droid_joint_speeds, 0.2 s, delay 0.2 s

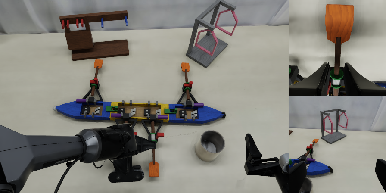R joints 4 1 -1 -6 18 2, 181 -299 205, 97 1 -23, 3 -100 8, 100. L joints -57 106 -54 26 37 102, 222 48 52, 30 1 -95, 2 100 2, 23. Camera -12 7 713, 52 -2 -85, -2 -100 2

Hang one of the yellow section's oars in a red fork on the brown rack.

[0.00, 0.00, 0.00, 0.00, 0.00, 0.00, 0.00, 0.03, 0.08, 0.03, 0.07, -0.10, -0.06, 0.76]
